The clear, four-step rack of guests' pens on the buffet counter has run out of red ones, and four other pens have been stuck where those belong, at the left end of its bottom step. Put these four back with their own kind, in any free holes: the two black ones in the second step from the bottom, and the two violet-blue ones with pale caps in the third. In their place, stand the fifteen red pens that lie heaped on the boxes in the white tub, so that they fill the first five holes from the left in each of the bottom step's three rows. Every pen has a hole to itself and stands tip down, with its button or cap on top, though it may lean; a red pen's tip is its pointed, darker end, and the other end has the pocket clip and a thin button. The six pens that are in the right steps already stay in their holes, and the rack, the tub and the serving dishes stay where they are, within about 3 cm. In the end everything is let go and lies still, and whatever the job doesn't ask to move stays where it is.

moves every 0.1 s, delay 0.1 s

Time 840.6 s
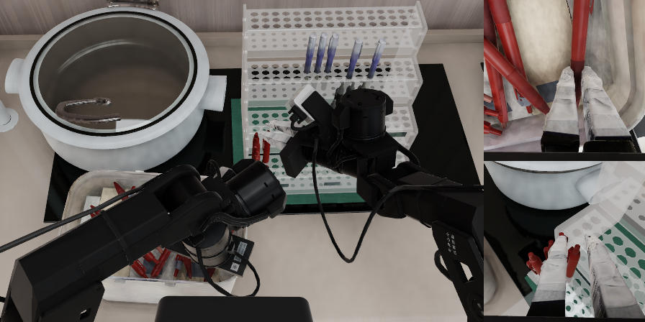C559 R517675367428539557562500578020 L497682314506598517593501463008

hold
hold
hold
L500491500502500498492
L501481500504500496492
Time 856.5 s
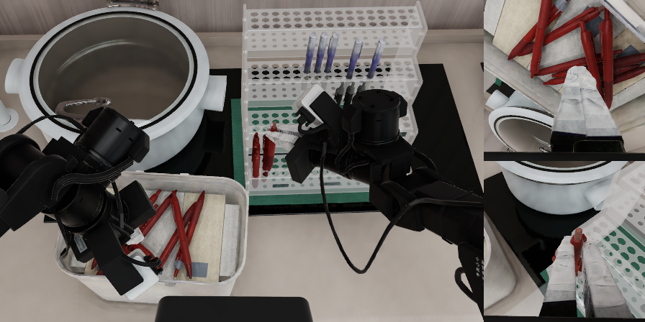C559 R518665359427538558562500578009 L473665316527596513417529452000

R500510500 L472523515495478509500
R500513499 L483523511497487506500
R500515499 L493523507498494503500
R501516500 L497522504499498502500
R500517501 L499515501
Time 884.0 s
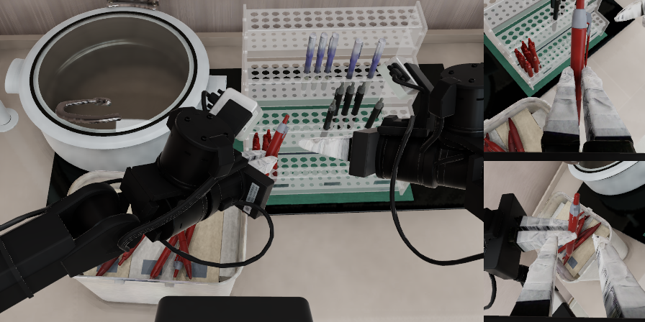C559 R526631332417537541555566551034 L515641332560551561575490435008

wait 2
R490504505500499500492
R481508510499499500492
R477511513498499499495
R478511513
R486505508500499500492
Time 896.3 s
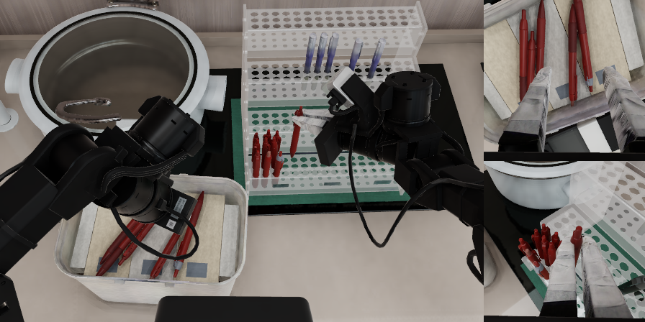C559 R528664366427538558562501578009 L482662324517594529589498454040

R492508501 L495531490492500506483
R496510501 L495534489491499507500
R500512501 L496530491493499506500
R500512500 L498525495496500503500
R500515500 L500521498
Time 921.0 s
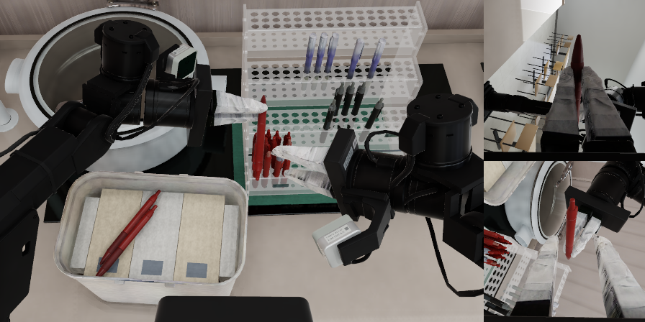C559 R518634326417538541467407518034 L514641349598519504519403513009

L499499502
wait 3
R492504503501500500492
R484509507502500500492
R480512509
R480516508500500499500
R487511505500500499492
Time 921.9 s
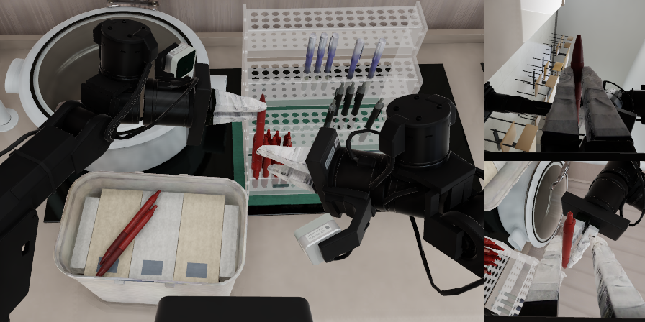C559 R512636328417536542466407514027 L513641350598519505519403512009

R493506502500500500492
R497503502500501500477
R499502501499500500481
R499500500499500500492
R500501501500500500493
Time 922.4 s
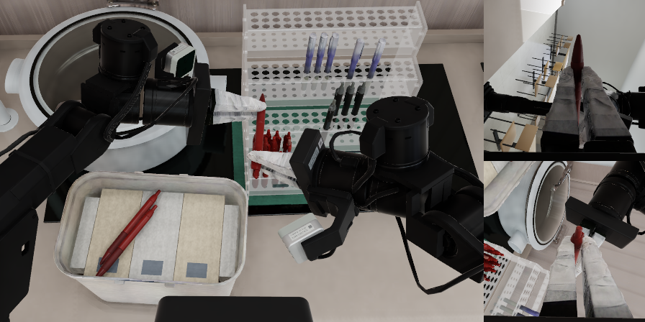C559 R510638329417537542466407514009 L513641350598519505519403512009

R500500501500500501493
L500501499500500500515
L500501499500500500515
L500500500500500500512
hold
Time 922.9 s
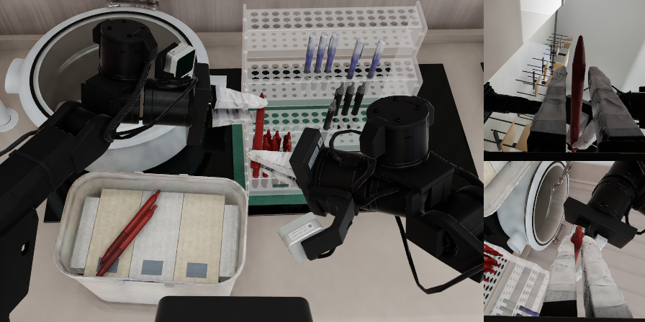C559 R510637329417537542466407514009 L513641350598519505518402512021

hold
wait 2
L486498498
L472496496501499501500
R506504507492505503493 L460504490507492512523
R511507513485510507493 L455510483513487522523
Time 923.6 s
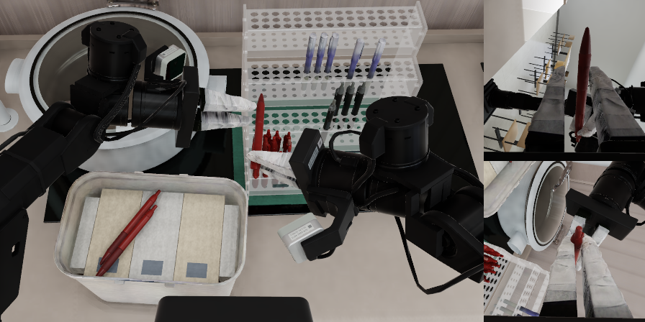C559 R510638329417537542466407514009 L510642349598520504519403512022

R518511522478515510493 L457509473515491528514
R521514526473517513493 L461506470515495529500
R524515529473519514493 L465507472513500530500
R524515529473519514493 L468508473512505531500
R524515528473518515493 L473511475510509532500
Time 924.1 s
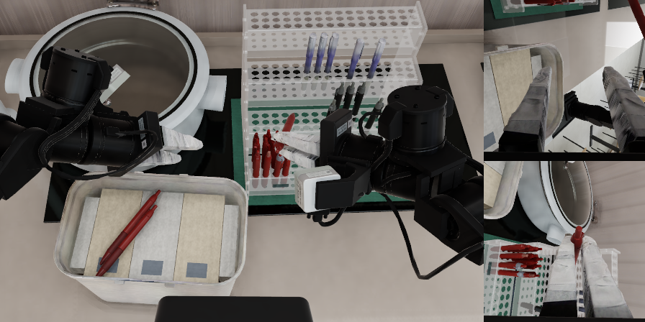C559 R518642338420537548495417556009 L488652341576560526563423494045

R524514528473518516493 L475512477508512531500
R525515529473518516493 L477513479505516530500
R525515529474517517493 L478515481504517530500
R524514530474517517493 L480518483502519529500
R524513530475518518493 L481518482500521529500
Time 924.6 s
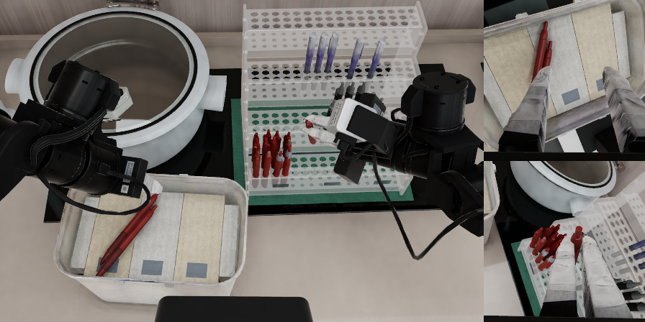C559 R530650352425538554542464584009 L472659331535590526590475464045

R514521530479515515493 L486515486499517522500
R505530530483512513493 L492512490499513516500
R495533523490506507493 L496507495499507508500
R489530516496502502493 L501503497499502502500
R492517507 L501501499
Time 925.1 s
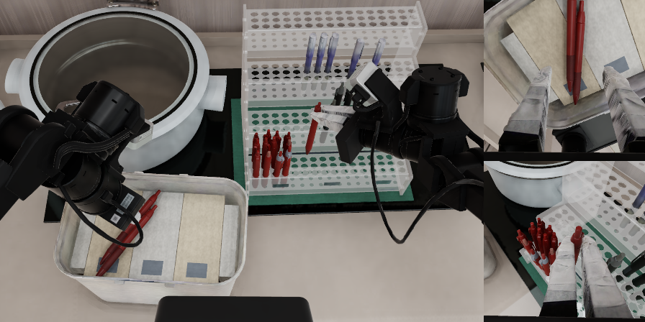C559 R534661365427537558562501578009 L465664326513597521583501445045

R495506502
hold
R500498500
hold
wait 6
R495503501500500499493 L499510498503500499460
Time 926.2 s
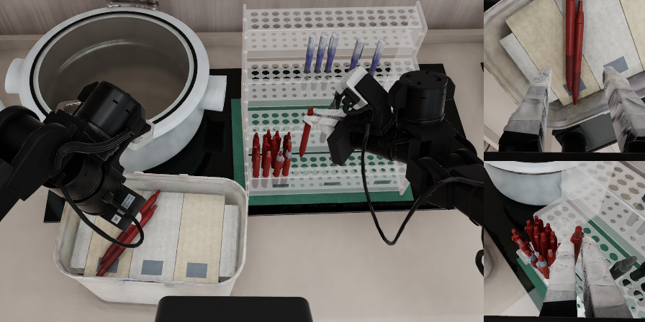C559 R533665366427538557562501578009 L466664326513597521583501445045

R490506501501500498493 L498520496505500497460
R492507500 L495526491505500496468
R496508500 L493523490506500495488
R500512501 L494518494505500497500
R501515500 L497515498503500498500
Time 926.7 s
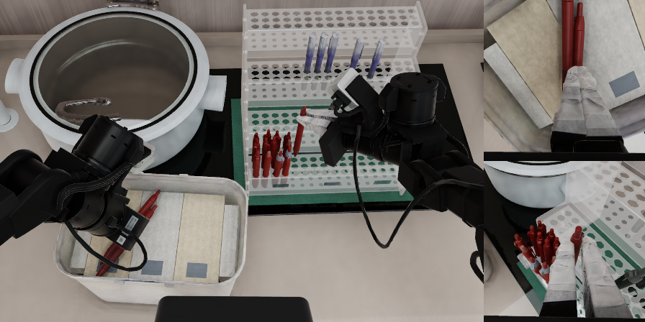C559 R530665366428537558562499578009 L466675326517595527583501445000

R501517500 L500513503
R501517500 L501513504
R500517501 L499510502
R499518503 L498506502
R499514502 L498503501
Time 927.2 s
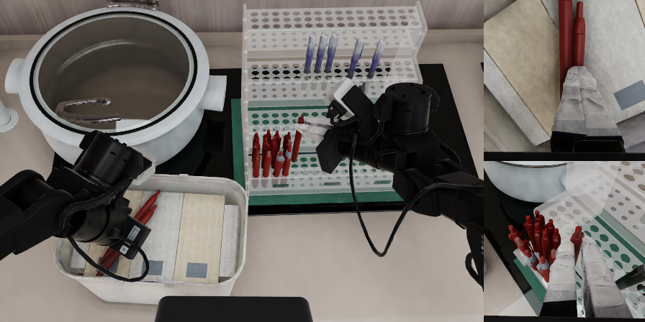C559 R530671366428537558562499578009 L467680326520593531583501444000

R500511501 L497503500
R501506501499500500514 L497503500499500501514
R501504501499500500514 L497503500499500501511
R501503500499500500510 L498503500499499501507
R501503500 L499503499
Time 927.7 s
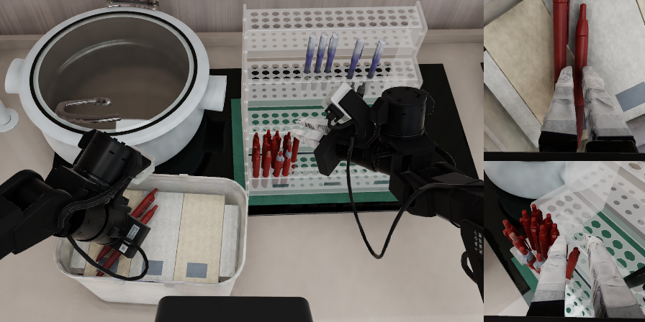C559 R529673367428538558562500578020 L467680326520593531583501444010

R501503500 L499503499
R501503500 L499502499
R501502500 L499502499499500501510
R500502500 L499502499499500501510
L500502499499500501507
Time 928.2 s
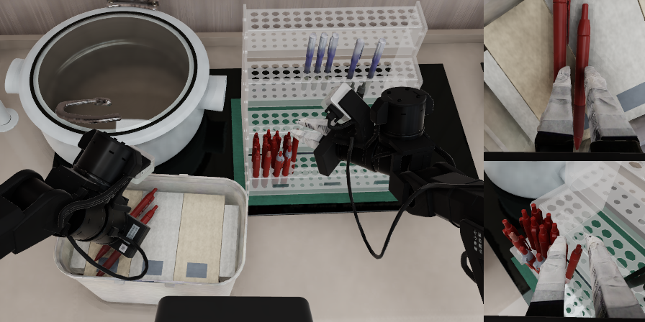C559 R529674367428538558562500578021 L466680326520593531583501444014

L499502500
hold
hold
hold
R508493495 L499502500500500500510
R515486489 L499502500500500500510
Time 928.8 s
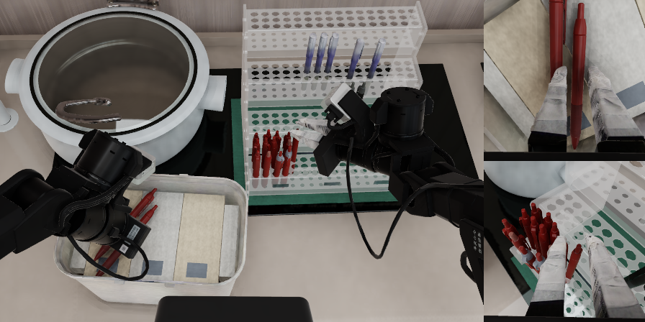C559 R530674367428538557562500578021 L467680326521593530583500444021

R520476480500503499514 L498501501500500501506
R520469473501505499514 L498502501
R518466466501508500507 L499493502499499501517
R517467463500510501500 L500483502499499501517
R515468461500509501500 L506469510501500499510
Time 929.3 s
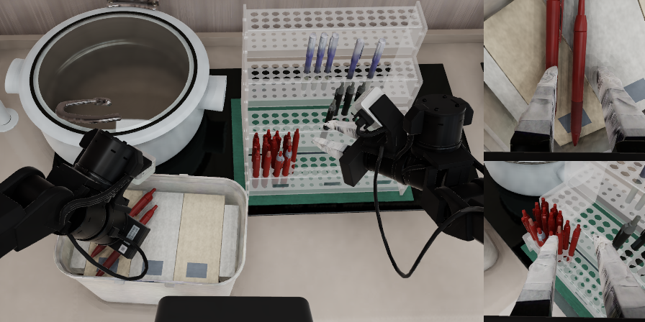C559 R539662356433539564569500572034 L466680325518594528583501444039

R514468460501508501500 L513456520504500497500
R511475468501507501500 L515458521505500496500
R507481475500505501500 L513467518504500497500
R503491487 L509482510502501498500
R500499494 L507491507503500498500
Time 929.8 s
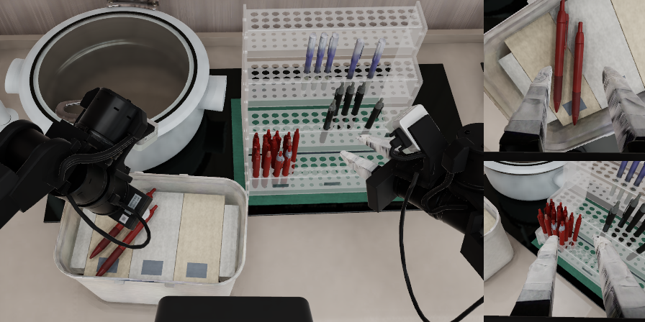C559 R544649342441536572578500563034 L468667330517595528583501445044

R499502498 L504494504503500498500
R499501498 L503492502503501497500
L503491502503501497500
L503491502503500497500
L503492501502500498500
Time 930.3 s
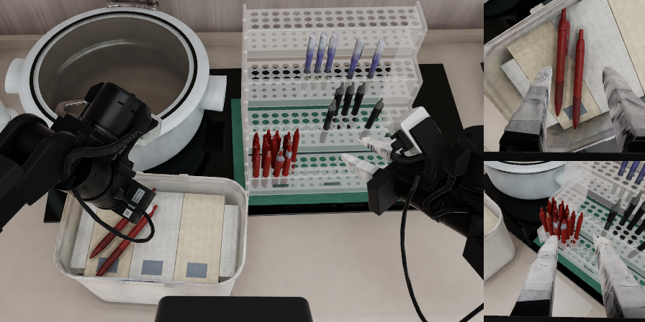C559 R544649341441537572578500563034 L469667331517595528583501445044

L502494501
L501496500
hold
hold
hold
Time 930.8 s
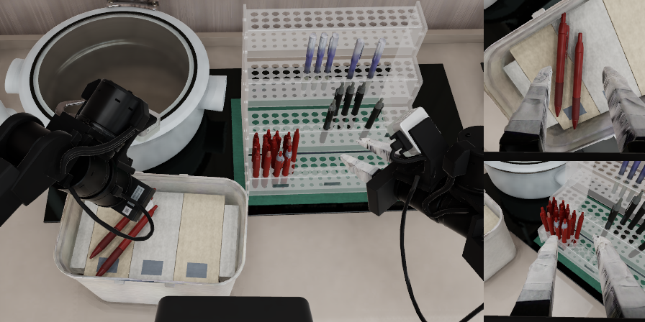C559 R544650341441537572578501563034 L469665332518594529583501445044

hold
hold
R493494496497500504500 L497508493495501503476
R486486492493500508500 L494515486489501507476
R475474487490500512500 L491523479484501511486
R468463484488501515500 L491529478481501512500
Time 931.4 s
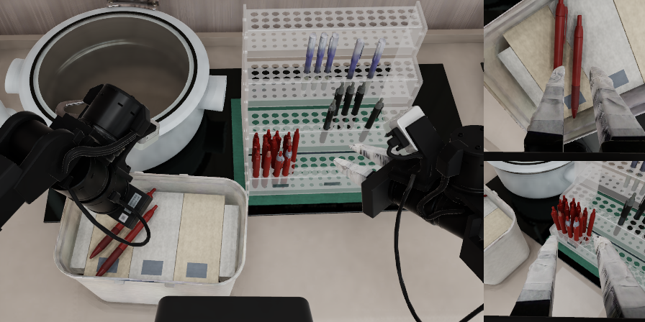C559 R540649339439540569578513561034 L467668327513597521583501444022

R465460482487500516500 L493530483484501511500
R465460482487499516500 L496528490488501508500
R473469487491499512500 L499525495493501505500
R480479491494499508500 L499524497495500503500
R491490496497500504500 L499516499
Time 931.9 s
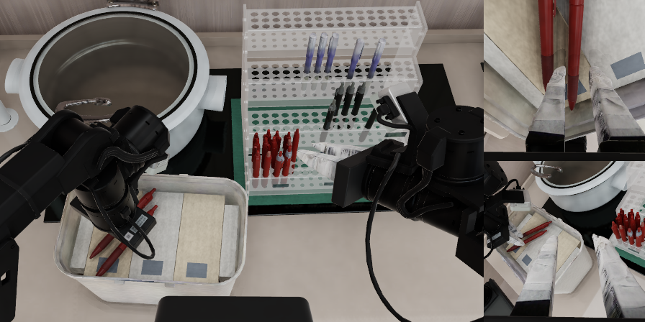C559 R526633331430537561571544554034 L465679322501600503582501443022

R496495499 L498508499
R500498501 L499503501500500501493
R499498501 L499502501500500500493
R500498501
R500498501
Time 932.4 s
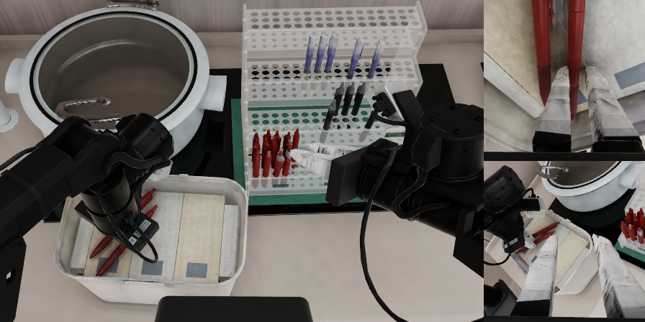C559 R524632330430537561570547553034 L465682321500600501582501443015

R500498501
hold
L500500500500500500484
L500500500500500500484
L500500500500500500492
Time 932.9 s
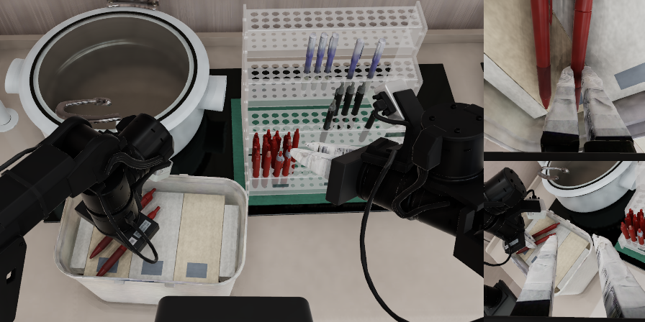C559 R524632330430537561570547553034 L465682321500600501582501443008

L500500500500500500492
L500500500500500500492
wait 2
L500489500503500499492
L500478500506500497492
L500471500507500496492
L500468501508500495492
L504469502509501494492
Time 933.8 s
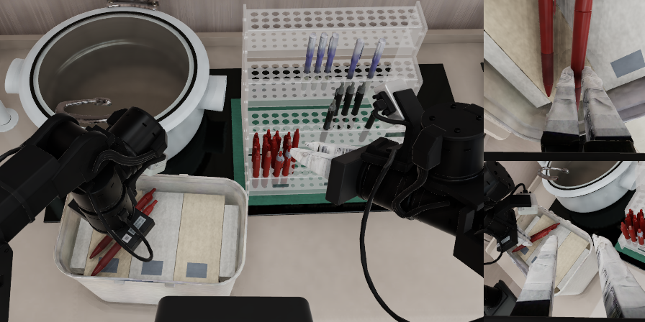C559 R524631330430537561570547553034 L465676321503600506582501443008

L508471502509501494492
L527470506515505488492
L544469510520509482492
L554469510523511479492
L555470508522511479492
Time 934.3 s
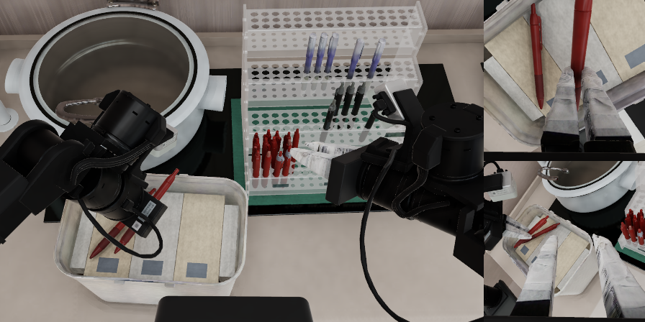C559 R524631330430537561570547553034 L474664325520595525579499439008

L555471507521510478492
L556472507521509478492
L555473507520509478492
L555474506519508479492
L542481505515506484492
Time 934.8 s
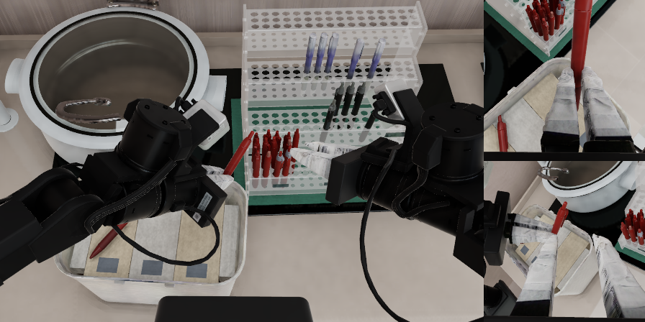C559 R524631330430537561570547553034 L504650332560562550567496426008

L532489502510505488492
L517497500505502494492
L507502499
L502502498
hold
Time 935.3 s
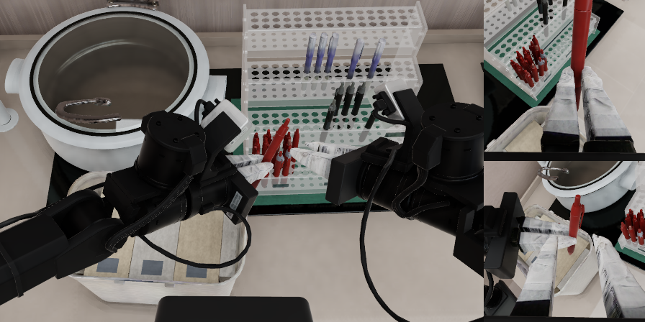C559 R524631330430537561570547553034 L514645333571546554562496422008

hold
R493503508500500500492
R486505516501501500492
R482508519
R482508517501500501500
R489503511501500501492
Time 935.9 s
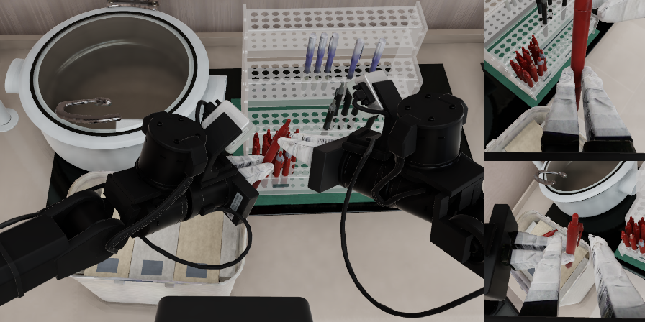C559 R520634336430536562571546553027 L514645333571546554562496422008

R494502505501500500492
R498500501501500500477
R499499500500500501481
R500499500500501500493
R500499500500500500493
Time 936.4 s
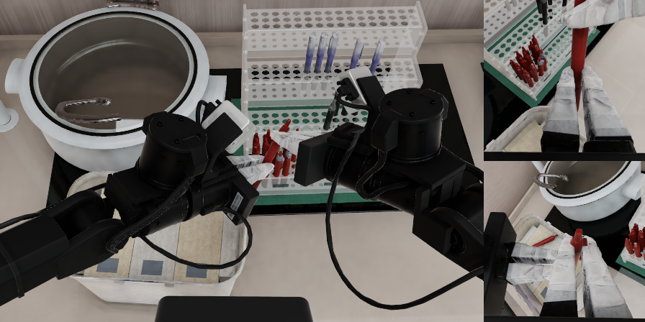C559 R517635338430536561571546554008 L514645333571546554562496422008

R501499500500501500493
L500500500500501500515
L500500500500500500515
L499500501499500500512
hold
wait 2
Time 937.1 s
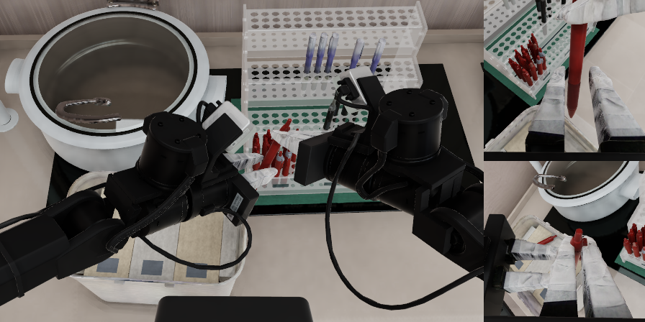C559 R517635338430536562571546553008 L514646332571546553562496422022

hold
L490495493500500501500
L479490486499499502500
R508508508504497496493 L462495488495497508524
R516515516508495492493 L450502493491494514524
R528527528511494488493 L444511502488492518513
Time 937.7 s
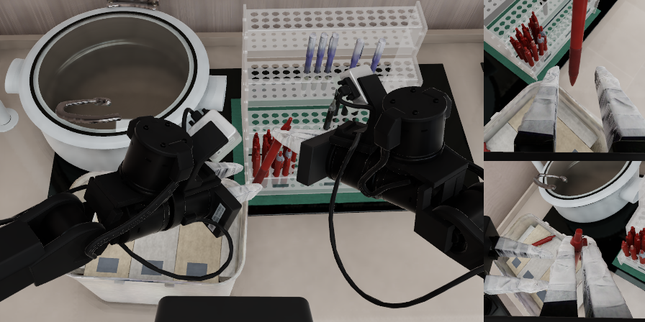C559 R518635338429535561570544556008 L508647328568553551562496422032

R533536533513492485493 L445516506487491519500
R537542537513492484493 L445519508486490519500
R536542537513491486493 L447524508485490520500
R523544534510492490493 L448526508483490520500
R510548531506495493493 L450526508482490519500
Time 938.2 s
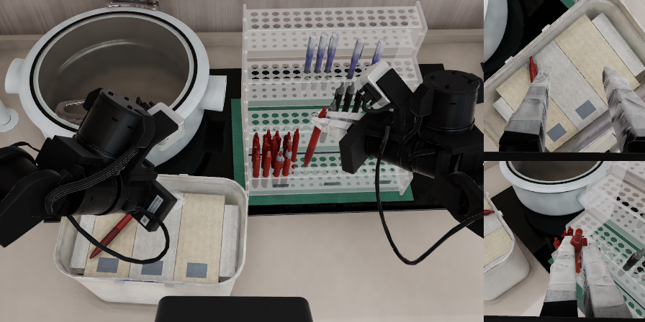C559 R534649354428536559565507575008 L480655329536584541573502432045

R495543521502497496493 L461522509486491514500
R489535514 L472518509490493510500
R492520506 L485511506494496505500
R496508501 L494506504498498502500
R499503500 L498502502
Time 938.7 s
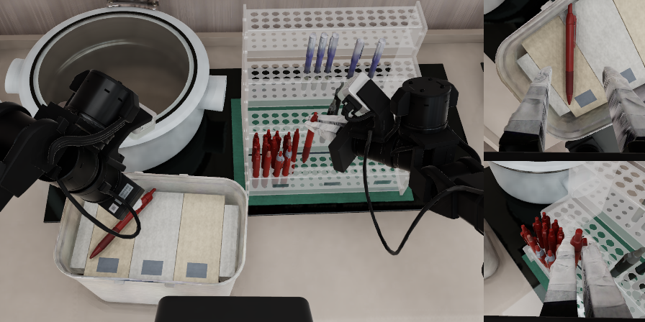C559 R533664363427538557562501578008 L466662331516595528579505439045

R500503500
R500503499
R500503499
R500502500
hold
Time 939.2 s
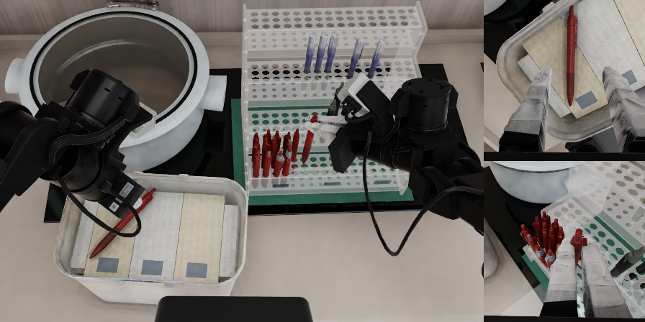C559 R533664362427538557562501578008 L466662332516595528579505439045

hold
hold
R496503501 L496510496495501503478
R493505501 L493520492490501506478
R491506501500499499493 L489530489485500508487
R492509501 L488537488482500509500
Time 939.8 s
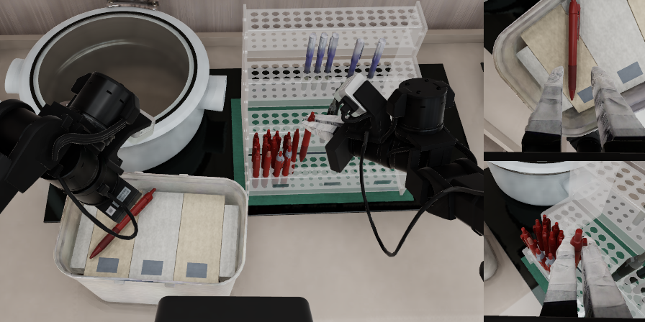C559 R532664363427537558563500578008 L464664330513596524579505439025

R495508501 L491536490484500507500
R498507501 L494532494488500506500
R500508500 L497526497493500504500
R500512500 L500523500496500502500
R500515500 L500515499
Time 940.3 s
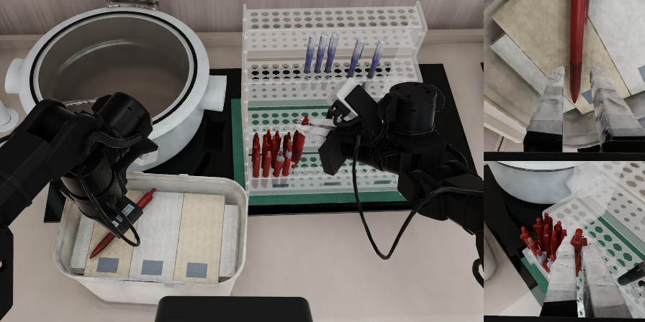C559 R530667363427538558562500578008 L461678327501600504578502438024

R500515500 L500508499
R500516501 L500502500500500500491
R499517502 L501500500500500499491
R499513502 L501500500500500499480
R499509501 L500500500500500500484
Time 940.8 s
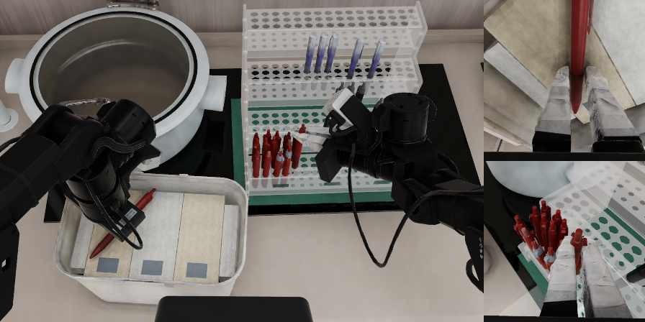C559 R529674364427538557562500578008 L460682327500600502578501438012

R500503500499500499514 L500500500500500500492
R500501500500500499514 L500500500500500500492
R500501500500500500511 L500500500500500500492
hold
hold
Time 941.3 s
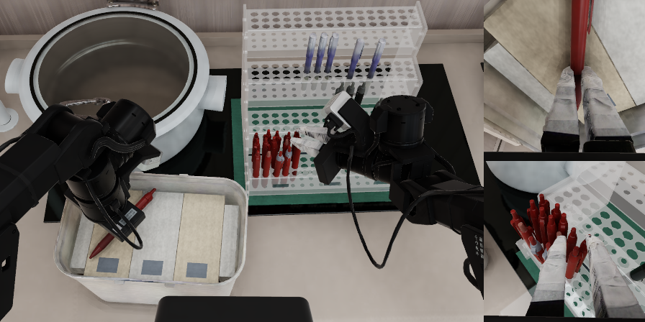C559 R529675364428539557562500578020 L460682327500600502578501438008

hold
hold
L500489500503500498492
L501478500506500497492
R508490493 L501470500508500496492
R517481486 L501468501508501496492
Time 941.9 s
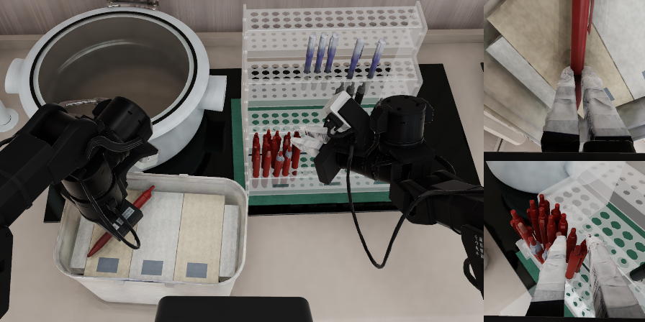C559 R529675364428539557562500578020 L460679326502600505578502438008

R517467474496505503514 L505469501509501495492
R513458468493509505514 L509470502510502494492
R505453461491510507507 L529471503515505488492
R501451460490510509500 L548471504521508483492
R499451459489509510500 L559473501522510480492
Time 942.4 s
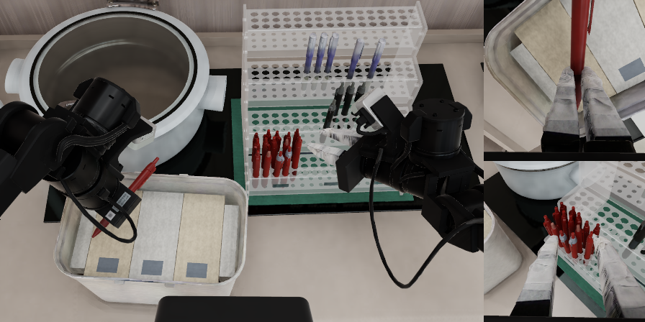C559 R535661353431539561570512571034 L464667329512597520578504437008

R497452460490508510500 L561474498521511479492
R487449463490506511500 L562474498520510477492
R478450465490504512500 L562475498519509477492
R475460475493501510500 L561476498518508477492
R476473483494499508500 L561478498517508477492
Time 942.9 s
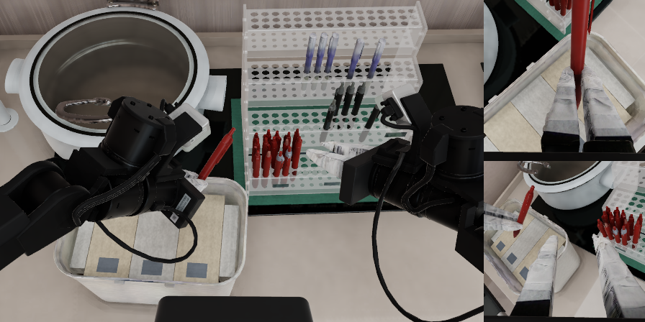C559 R529636333432538562573541555034 L495655333552570549569500427008

R486488493496499504500 L548485497512507482492
R494497498 L536491496508505487492
L519498497503503493492
L509502496
L503503497
